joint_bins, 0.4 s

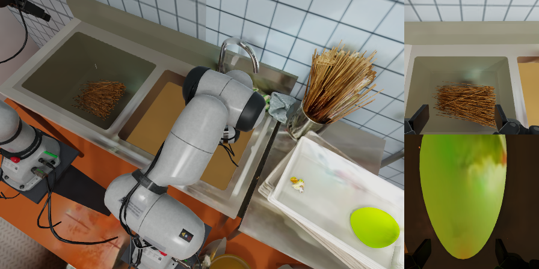R joints -4 61 2 -115 -32 168 -58, 468 -291 18, -12 -6 -99, 99 -7 -11, 89. L joints 4 -63 8 -160 3 124 8, 348 360 651, 48 -2 -88, -1 -100 2, 90. Camera -29 -447 1208, 39 21 -90, 47 -88 0

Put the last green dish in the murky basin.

125 75 134 89 133 108 145 240 128 128 128 128 128 128 128 255
